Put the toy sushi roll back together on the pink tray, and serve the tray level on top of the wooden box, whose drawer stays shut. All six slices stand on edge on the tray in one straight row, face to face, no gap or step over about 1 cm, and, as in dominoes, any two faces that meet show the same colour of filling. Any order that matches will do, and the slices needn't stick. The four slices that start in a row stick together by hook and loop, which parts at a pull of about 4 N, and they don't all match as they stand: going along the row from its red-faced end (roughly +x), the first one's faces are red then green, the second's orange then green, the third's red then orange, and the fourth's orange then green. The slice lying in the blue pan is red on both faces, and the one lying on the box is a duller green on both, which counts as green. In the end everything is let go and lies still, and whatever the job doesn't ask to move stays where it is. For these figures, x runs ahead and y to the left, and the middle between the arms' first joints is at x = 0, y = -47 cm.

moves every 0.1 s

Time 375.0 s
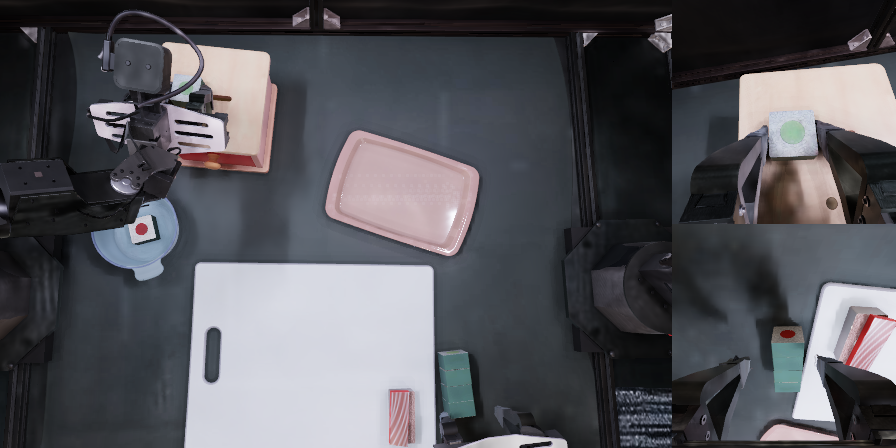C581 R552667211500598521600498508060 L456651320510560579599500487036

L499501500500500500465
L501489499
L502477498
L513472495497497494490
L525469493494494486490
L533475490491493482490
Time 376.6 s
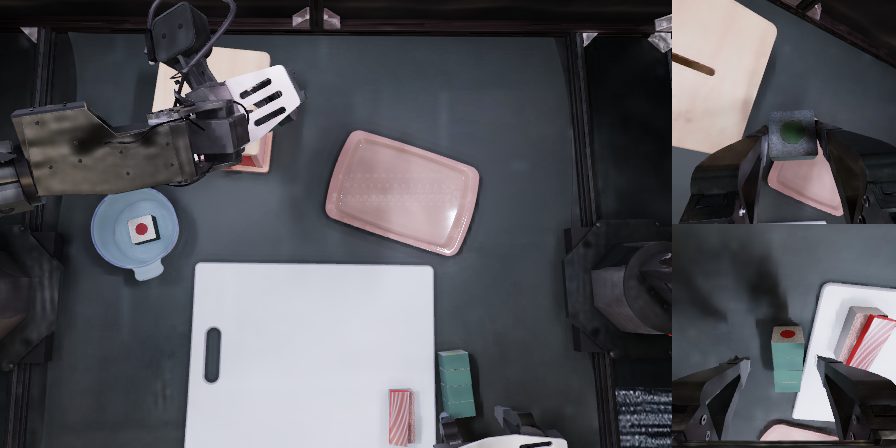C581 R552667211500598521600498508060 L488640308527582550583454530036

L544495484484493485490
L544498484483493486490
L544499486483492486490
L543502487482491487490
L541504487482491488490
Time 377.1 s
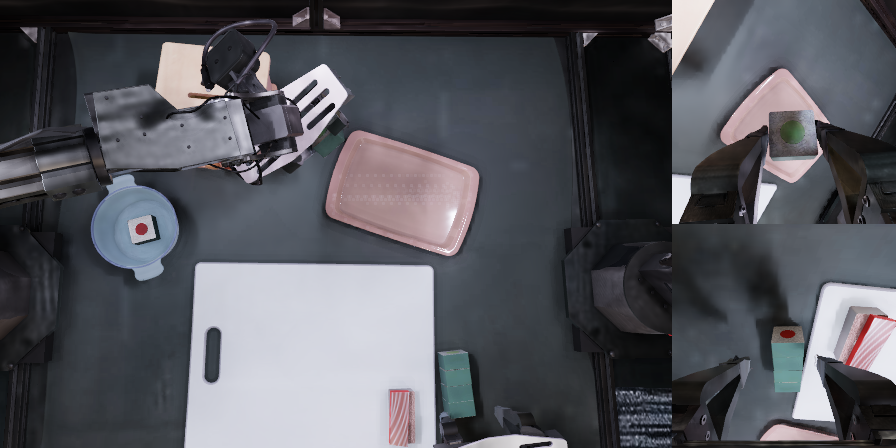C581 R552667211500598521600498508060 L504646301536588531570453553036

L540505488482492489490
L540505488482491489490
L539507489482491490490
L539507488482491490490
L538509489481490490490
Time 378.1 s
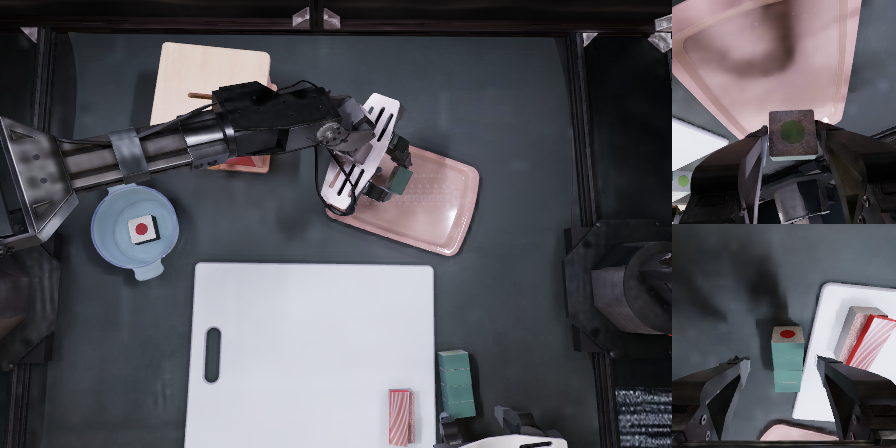C581 R552667211500598521600498508060 L529665292547588495544481588036

L525495494490494493490
L525496494489494493490
L521492496492495494490
L518490497494495494490
L517489499495496494490
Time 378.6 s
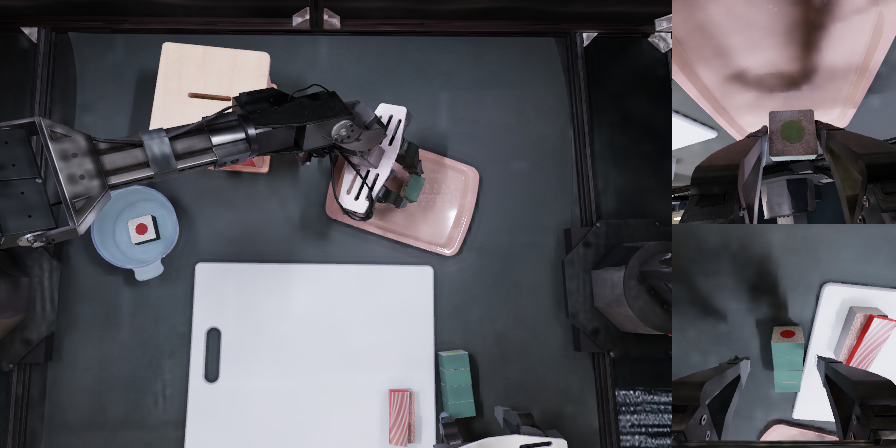C581 R552667211500598521600498508060 L535671290551585486537493593036

L516488498495496494490
L515488498496497495490
L515487498496497495490
L515486498496497495490
L515487498496497495490
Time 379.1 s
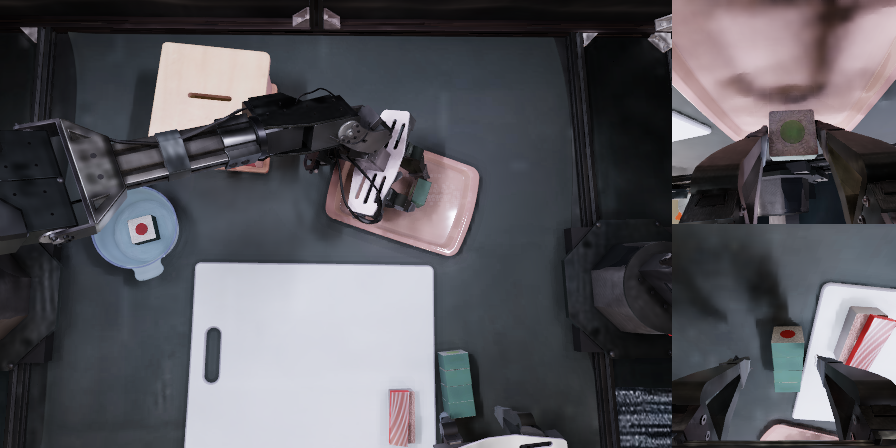C581 R552667211500598521600498508060 L538673289553583483533498594036

L513485499497497495490
L511483501499498496490
L510481501500499496490
L509480501500499496490
L508482501500499496490
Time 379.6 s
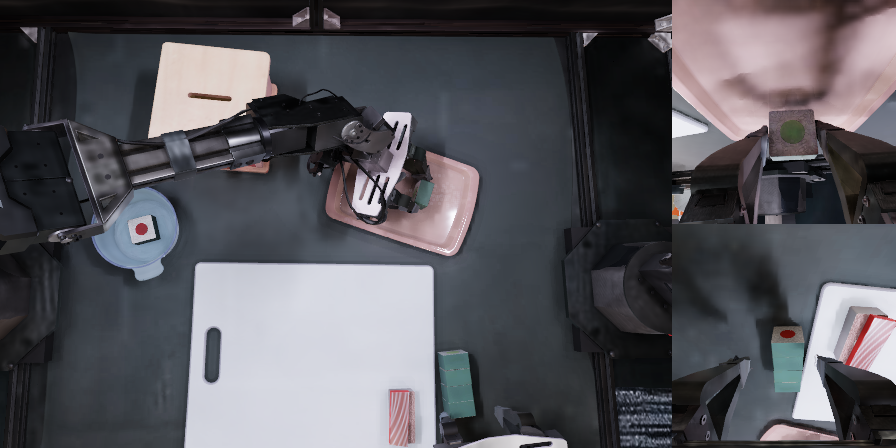C581 R552667211500598521600498508060 L539674288554582482532500595036

L508481501500499496490
L506484501501500497490
L505486500501500497490
L503489500
L502490499
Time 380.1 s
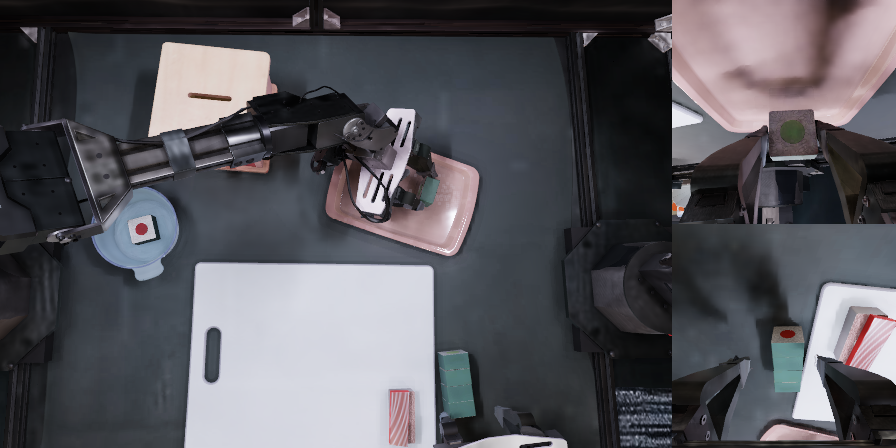C581 R552667211500598521600498508060 L541671289556581482531499595036

L501493499
L500497499
L500499499
hold
hold
R500512500 L500509498500499499490
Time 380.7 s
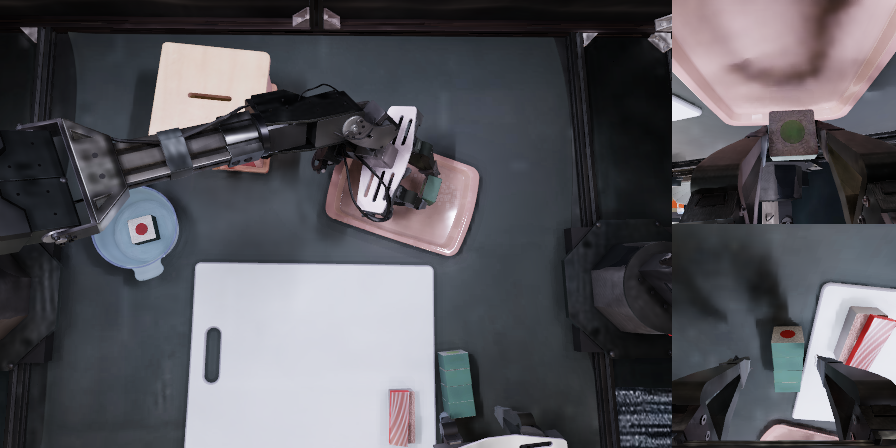C581 R552668211500598521600499508060 L541669289557580483531499595036

R498523500500501501500 L501518498
R499531502 L500524497
R502535506 L498528497
R503524506 L497527495
R504514506 L495524494499500503490
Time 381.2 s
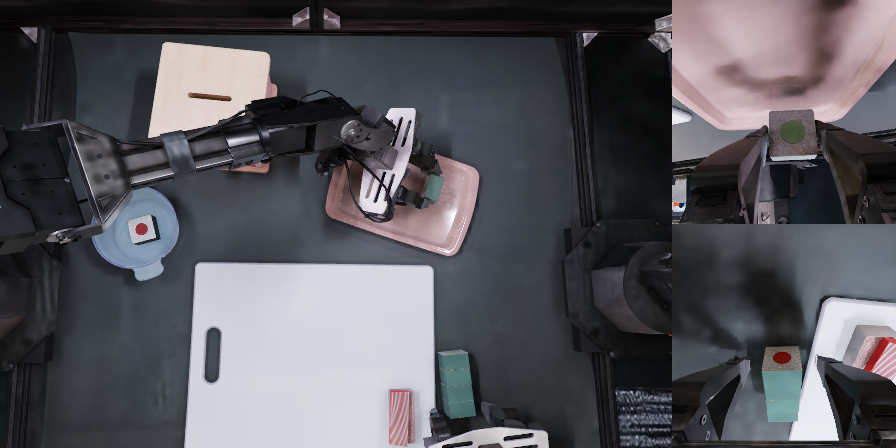C581 R551677210498598520600500508060 L543672290560578484529497596036

R504506505 L495520495499500503490
R503505505 L495519495499500503490
R504505505 L496517495499501503490
R504505505 L496516495499501503490
R502503505501501499460 L497514495499501503525
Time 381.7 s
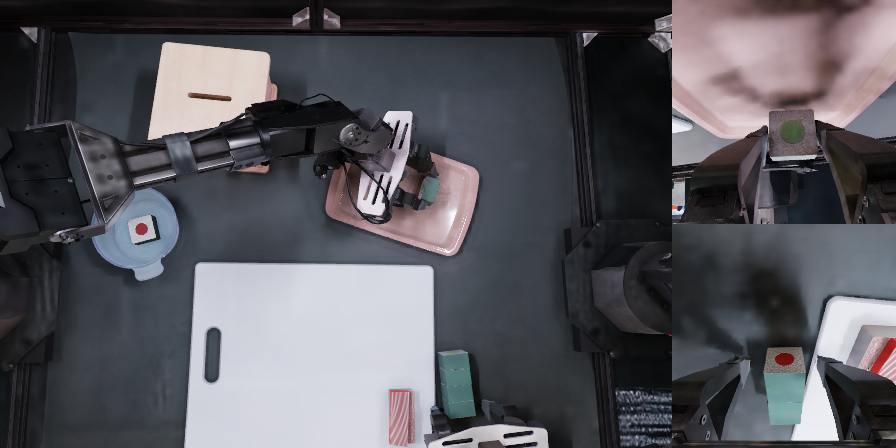C581 R551678211499598520600500507054 L542675289559579484529498596037

R501501503500500499460 L498509495499501502525
R501501502500500499460 L498507497500501501521
R501501501500500500464 L499502500
R501501501500500500464
R500500501500500500464
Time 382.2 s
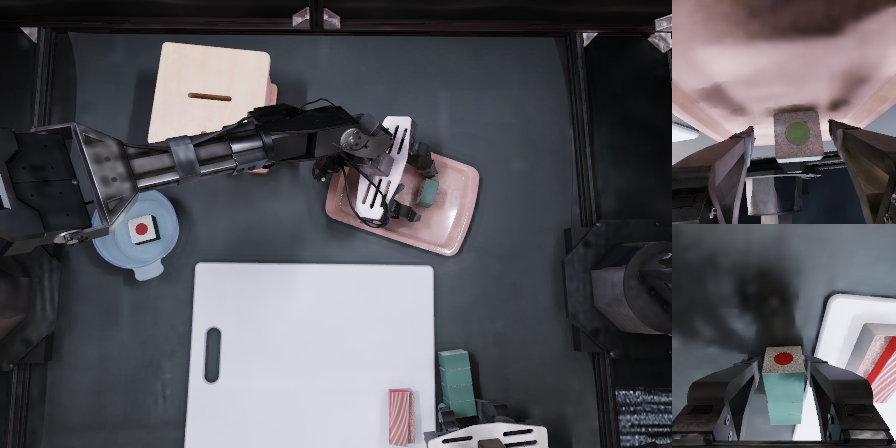C581 R551678211499598520600500507036 L541677288558580483530498595059

hold
R501500499492500499490 L497491501
R501499498483500499490 L495482503
R500498497478501498490 L492474504
R500498497476502498490 L493464505
R500497497477502498490 L492462506
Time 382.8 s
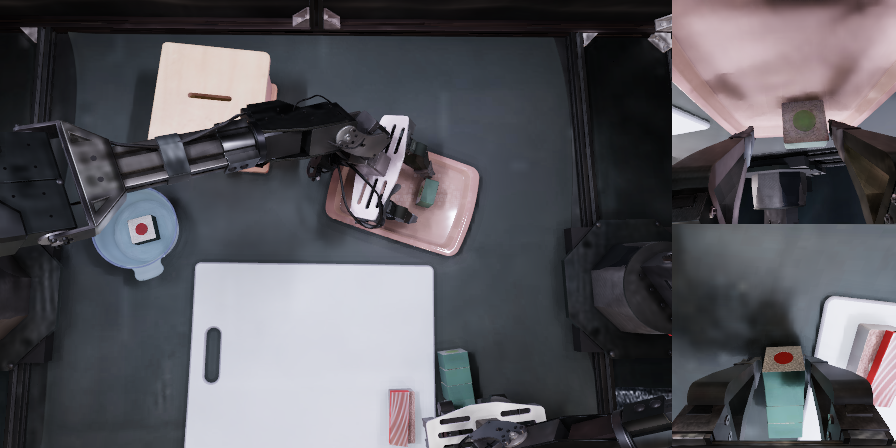C581 R552678211502600494600499509036 L539672287557580482531499595059

R500496496478502499490 L490463507
R500482492486503500490 L481458505
R499469488493502500490 L472453502
R498470495498505500490 L469453500
R494474504499510501490 L469456500
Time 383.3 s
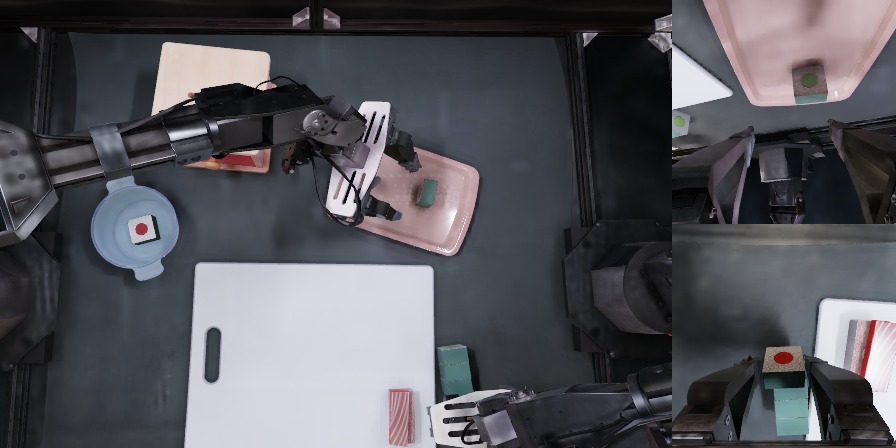C581 R553671211504598480600497503036 L530658286557580482531499595059

R491477512499514502490 L470461499
R491483510499510502490 L479471501
R491487512500510501490 L479472501
R493489514500512500490 L475470500
R492488518500515500490 L470465499
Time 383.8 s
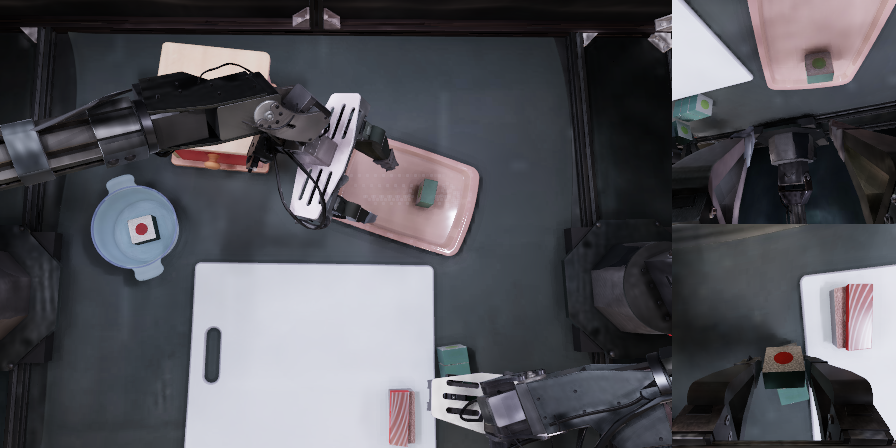C581 R550666217500598480599497485036 L520646283558580482531498595059

R493490512500510501490 L478473501
R495493513501510499490 L477475501
R495494515501512498490 L473474499
R493493519501515498490 L468470498
R493493513500510500490 L476478500
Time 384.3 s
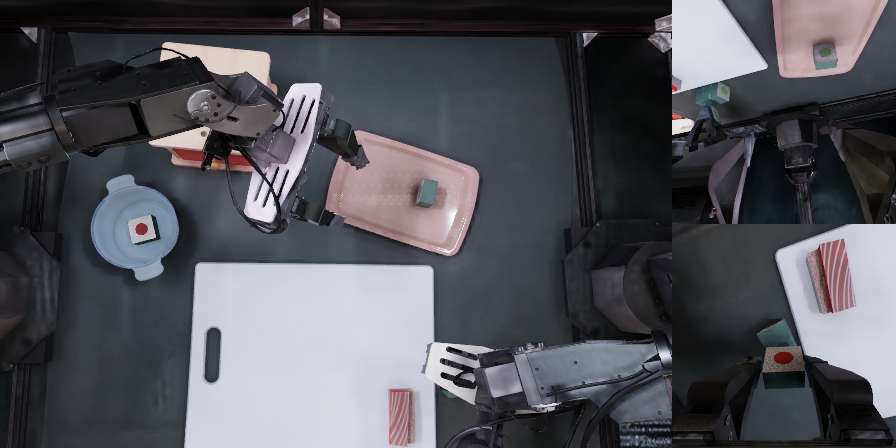C581 R549665225500598483594494467036 L509634281558579483531498595059

R492492513500510500490 L474482501
R493493514501512499490 L469483499
R492493518501514499490 L464479497
R491493512501510500490 L474485499
R490492512501510500490 L472490498
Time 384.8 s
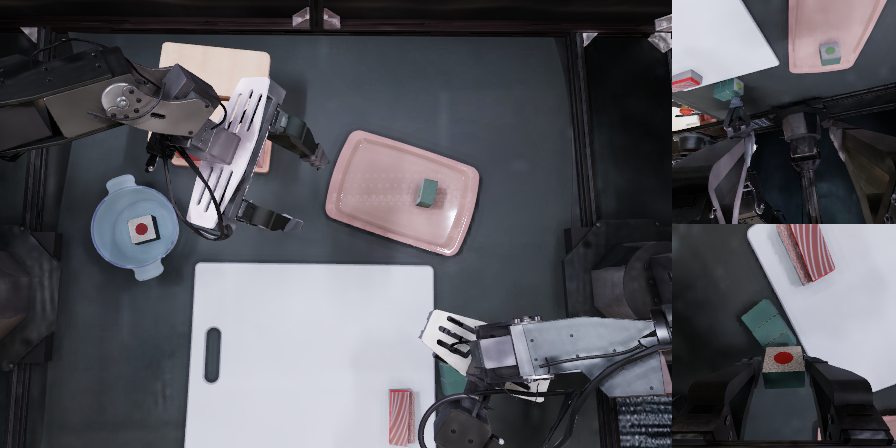C581 R548664232501599485587492452036 L497626278559579483531497595059

R490492514501511500490 L467493496
R489493518501514499490 L461491496
R489493513500510500490 L472494498
R489494513501510499490 L471498498
R490494515501512499490 L466501496
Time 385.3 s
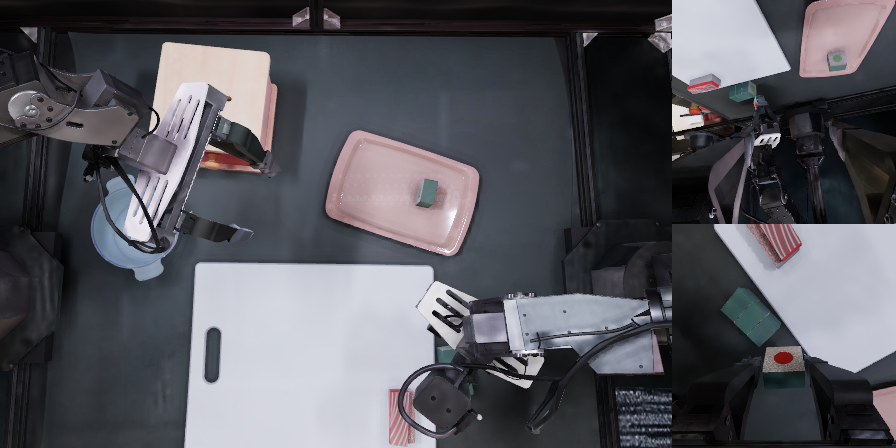C581 R546663239502599487577490437036 L484623275559579483531497595059

R489495518501514498490 L459501495
R489495513501510500490 L471502498
R489495513501510500490 L471505497
R489495516501512499490 L467508495
R488494520501514498490 L460509494
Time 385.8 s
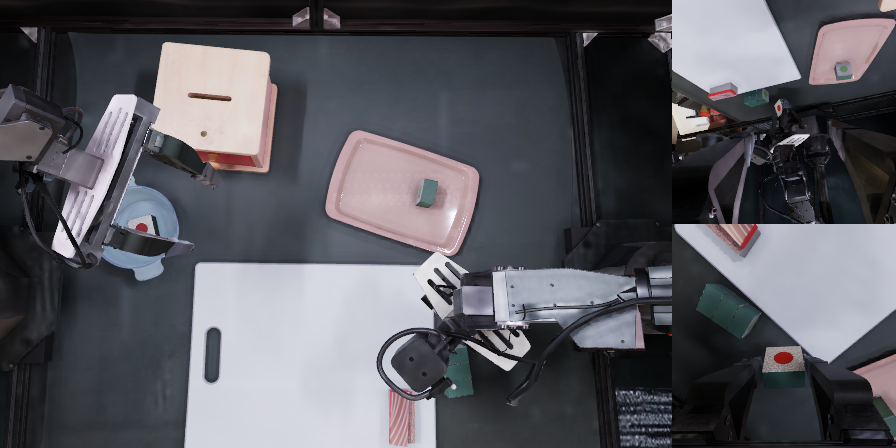C581 R545663246504599488564488424036 L469622271559579484531497595059

R490494514501510499490 L473508497
R489495518502512499490 L475508497498498502500
R487495524502517498490 L471509496498499502500
R486495532503521497490 L478509498
R486495535503522496490 L490507501
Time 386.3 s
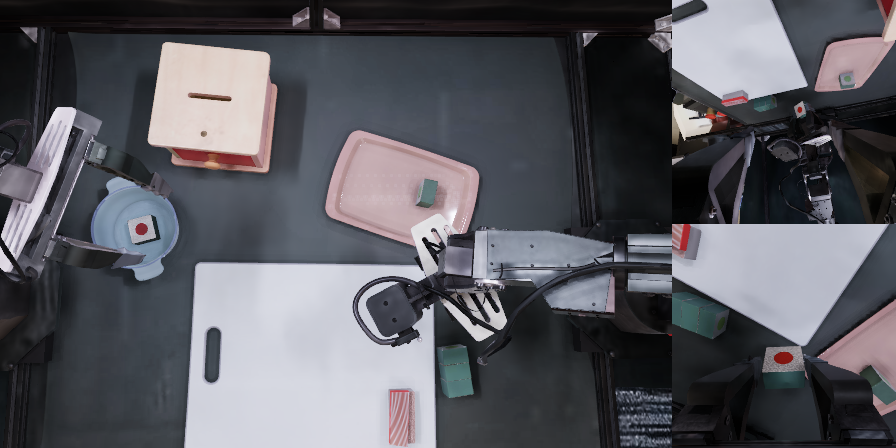C581 R542663257508599490542488410036 L458623269560579484530496595059

R486495535503522496490 L498507501498499503500
R486496535503522496490 L500506502
R486496536504522497490 L500506502
R485495537504522497490 L501506502
R485495538504522497490 L501505502
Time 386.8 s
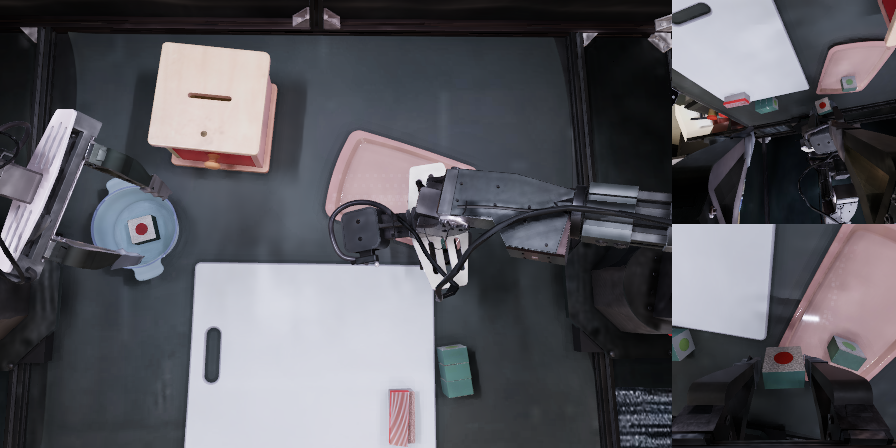C581 R539663272513599491507490401036 L457624269559579483530498595059

R485496537504522497490 L501503502
R488496525503514498490
R489496522503512499490
R489496521504511499490
R488496523504512499490
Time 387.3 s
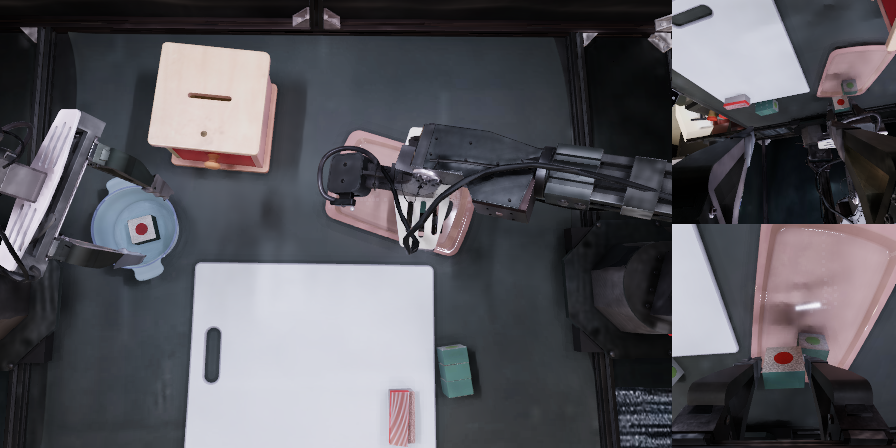C581 R537664283517598492484495402036 L457624269558580483529499596059

R489495519503509500490
R490496515502507500490
R490498513502506500490
R491498512502506500490
R491497511502505500490
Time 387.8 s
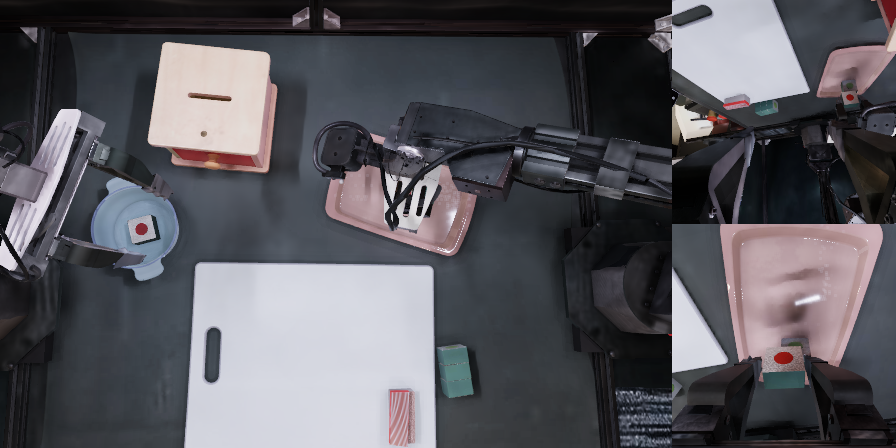C581 R535666288520598491473497404036 L457624269558580483529499596059

R492497510502505500490
R491498510503505500490
R491497509503504501490
R492495507502503502490
R492494505
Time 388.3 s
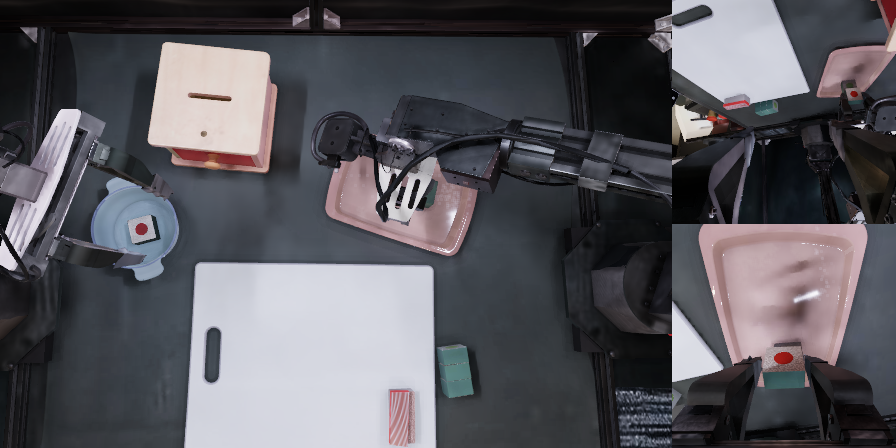C581 R535667290522597491468499405036 L457624269558580483529499596059

R492494504
R492493502
R492493502
R493493503
R494495501
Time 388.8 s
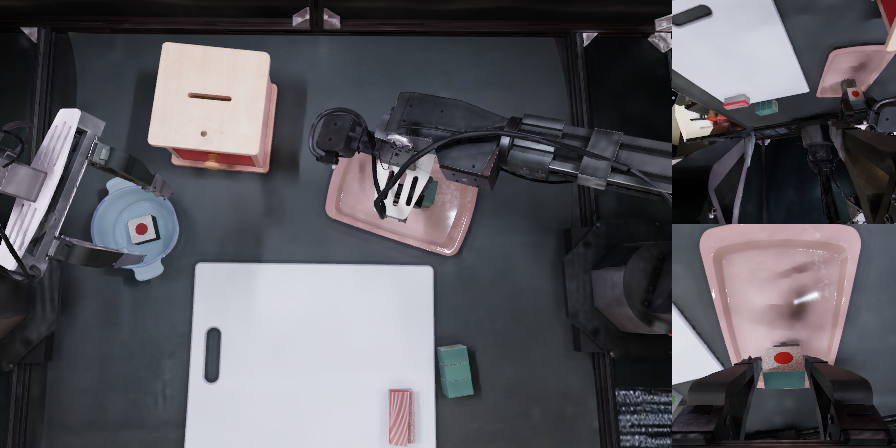C581 R534667291521597492467499406036 L457624269558580483529499596059

R496496501
R498497500
R499498500
hold
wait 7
R502509501
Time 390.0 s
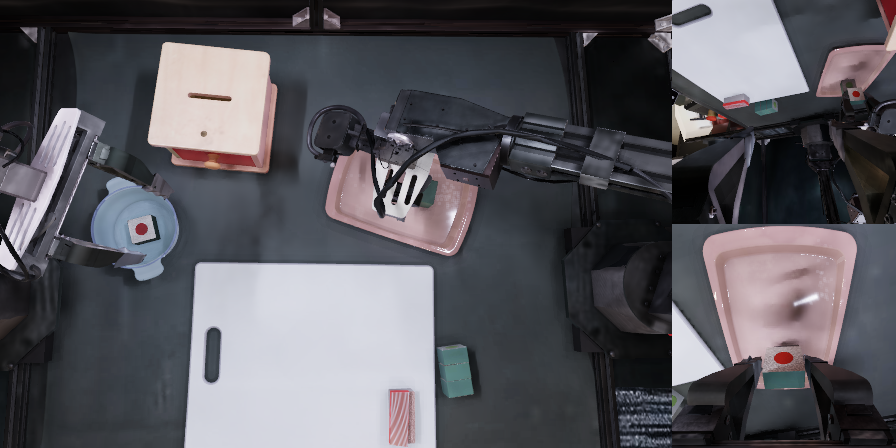C581 R533666292520598492467499406036 L457624269558580483529499596059

R504518503501499500490
R507525501
R511530499
R512527498
R512523498499500497490
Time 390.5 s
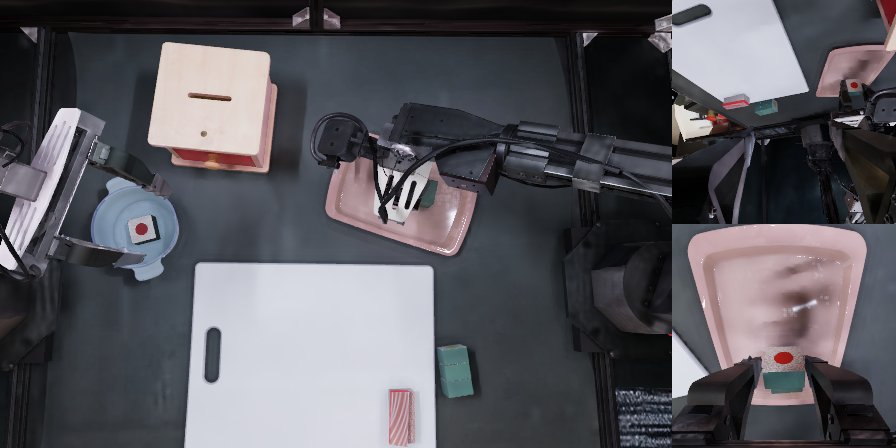C581 R534673292517598494467500405036 L457624269558580483529499596059

R510516498
R508512499499500497490
R507509500
R507508500499500497490
R507507499
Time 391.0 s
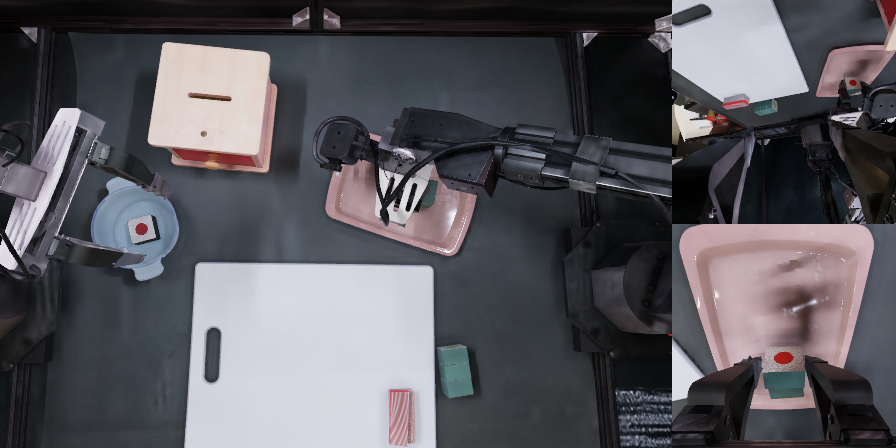C581 R534675291518598494467500405036 L457624269558580483529499596059

R507508499
R506506500499500498524
R504503500500500499524
R502501500500500500521
R501501500500500500505
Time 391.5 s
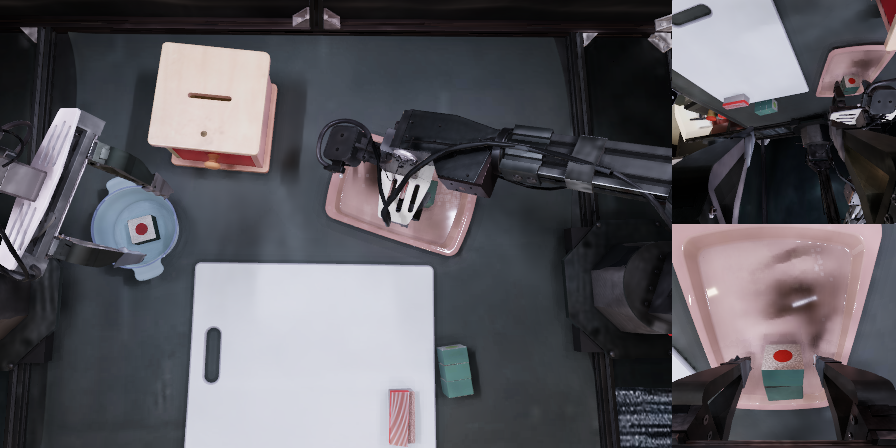C581 R536677291520598493467500406058 L457624269558580483529499596059

hold
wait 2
R499490500
R498481501
R496472501
R493467503
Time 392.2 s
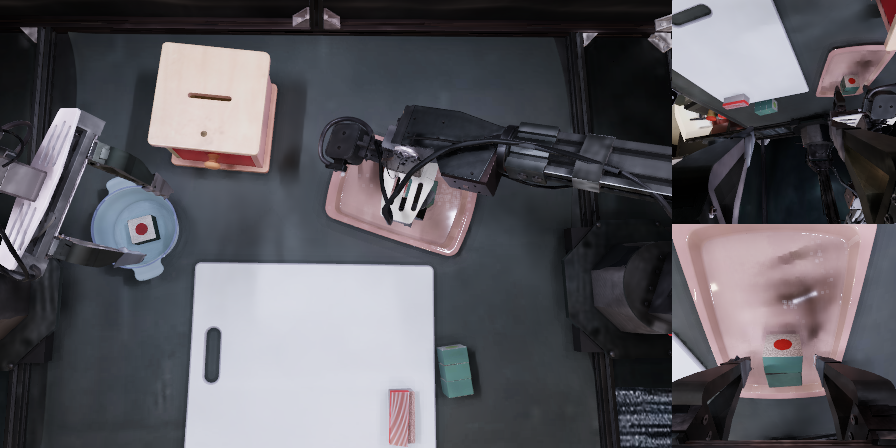C581 R537672291522597493467500406059 L457624269558580483529499596059

R493468498501501502500
R494470494502503502500
R497479482505510501500
R500487471508516501500
R505494462509517500500
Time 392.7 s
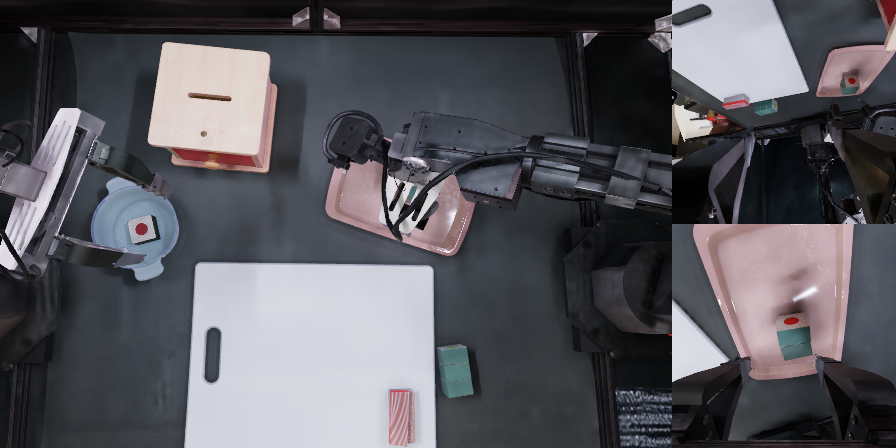C581 R538665285521598495453506412059 L457624269558580483529499596059

R508497459510517500500
R510498459510518500500
R510498459510518501500
R506499472507510501500
R506499472507510502500
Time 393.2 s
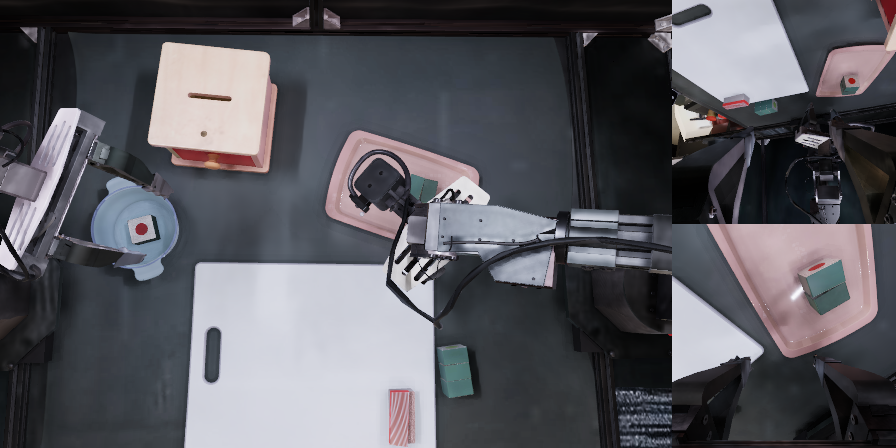C581 R542664270521598503432517429059 L457624269558580483529499596059

R509500469509513502500
R507499473507510502500
R507500470507509503500
R509500468508513504500
R507500472507510504500
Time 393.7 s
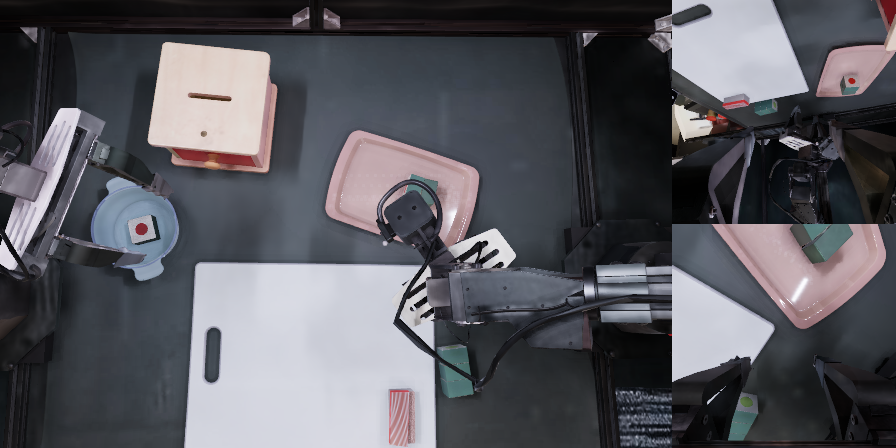C581 R546665257519598510418521447059 L457624269558580483529499596059

R508500468506509505500
R509501466507511506500
R509501470506509505500
R509501468506509506500
R510501466506512508500
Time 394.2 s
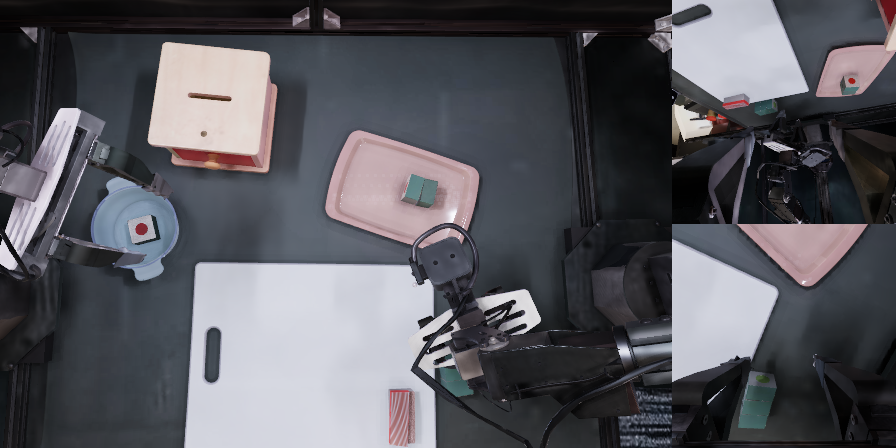C581 R550665244513598516408517465059 L457624269558580483529499596059

R509501470505509507500
R508501470504508507500
R508501473503509507500
R508501474503508507500
R507501478502505505500
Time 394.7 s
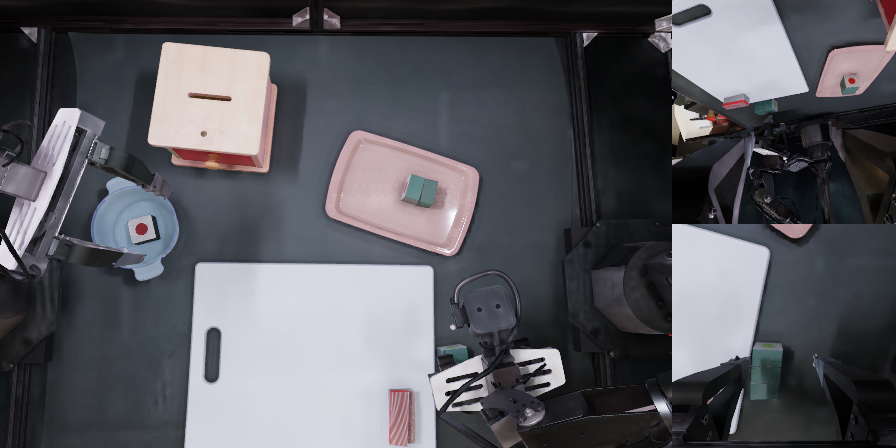C581 R554665231504598519402508481059 L457624269558580483529499596059

R505501483502504504500
R505502487502504503500
R504502489501504503500
R503501490501503503500
R504501492501502502500
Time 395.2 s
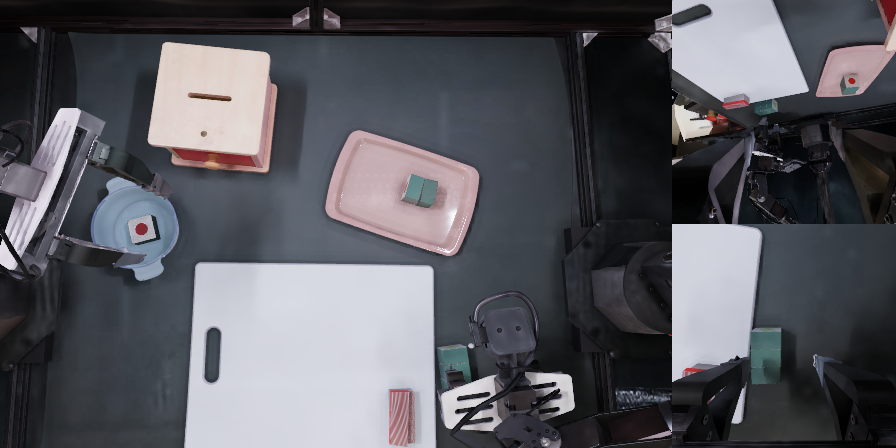C581 R555665226501598519401503488059 L457624269558580483529499596059

R504501492501502502500
R503501491501502502500
R503501493
R502501495
R501501498
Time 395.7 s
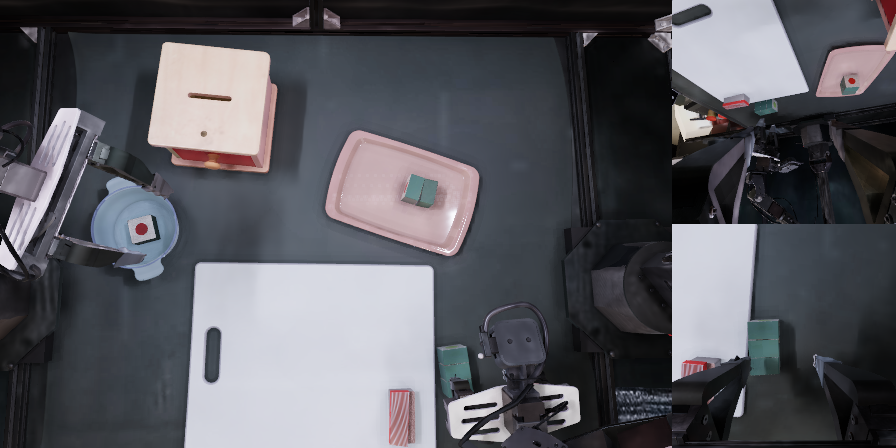C581 R556665224499598519400501490059 L457624269558580483529499596059

hold
hold
hold
hold
hold
hold
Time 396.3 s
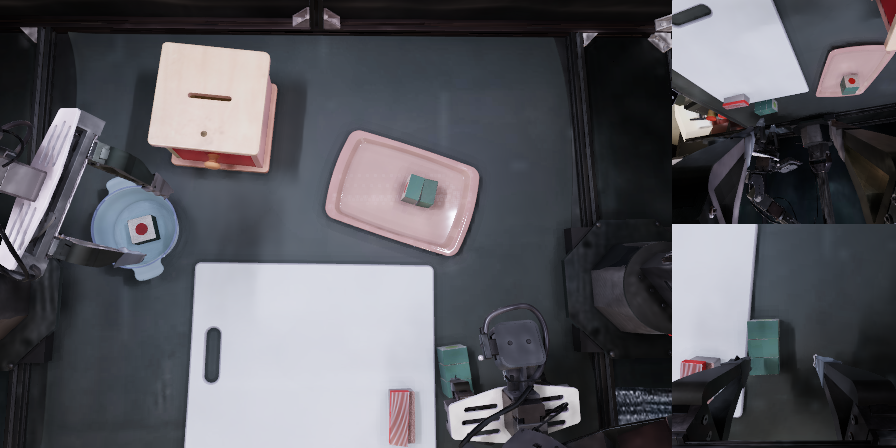C581 R556666223499598520401501490059 L457624269558580483529499596059

hold
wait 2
R491503491
R483508483
R483517484
R486522488
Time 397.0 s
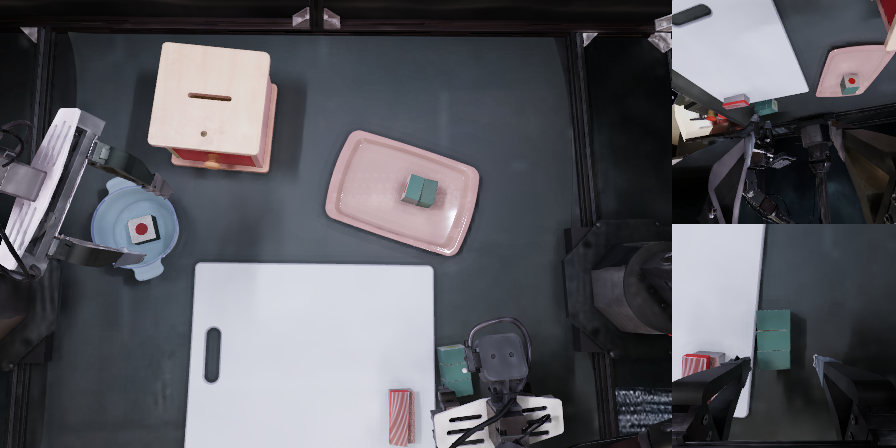C581 R553670220500598521401502490059 L457624269558580483529499596059

R492527495
R495527499
R497517501
R500509502
R502503503
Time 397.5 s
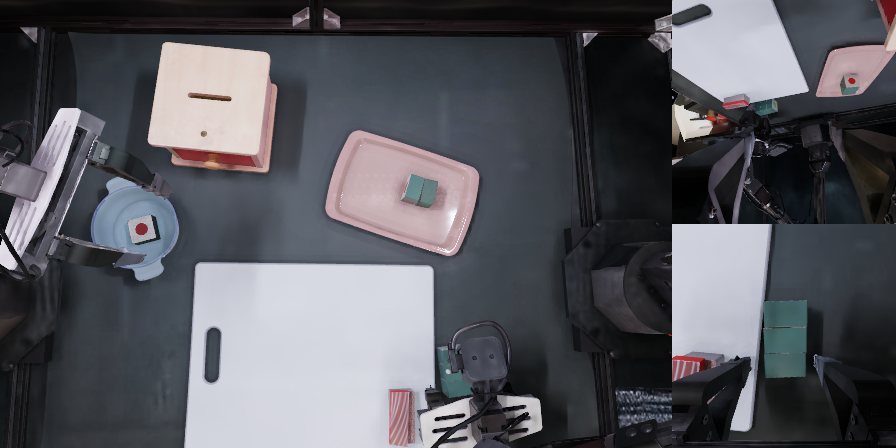C581 R550678218498598520401501489059 L457624269558580483529499596059

R502502503
R502501504
R502501503
R501501502500500500460
R501500502500500501460
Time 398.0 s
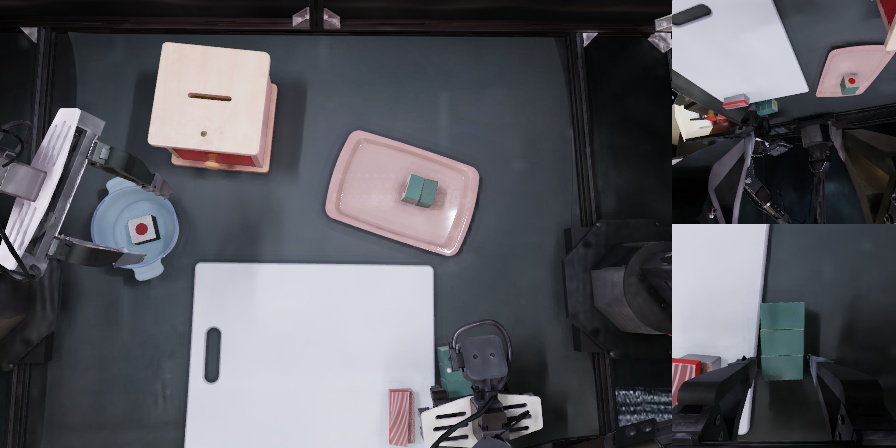C581 R551678218499598520401501489041 L457624269558580483529499596059

R500500502500500501460
R500499501500500500464
R500499500500500500464
R500499500500500500464
R500499499492500499490
R500498499485500498490
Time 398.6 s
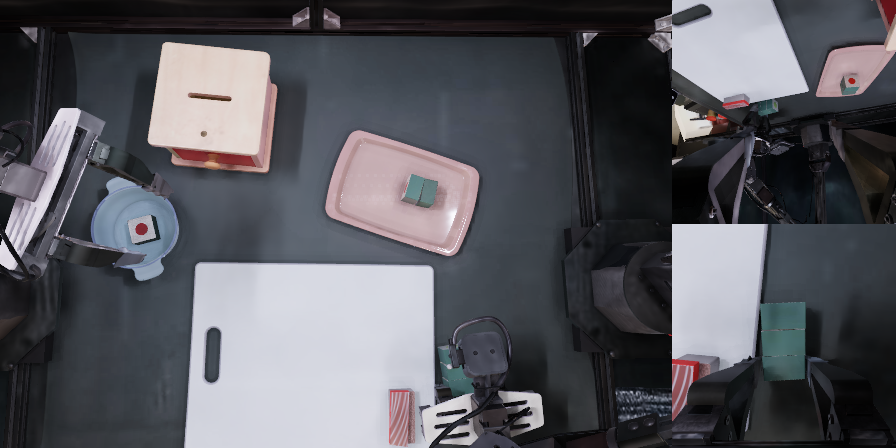C581 R551678219499599515401501489036 L457624269558580483529499596059

R499497498479501499490
R499498497478502498490
R499498497477502498490
R499497496477502498490
R500488491484502499490
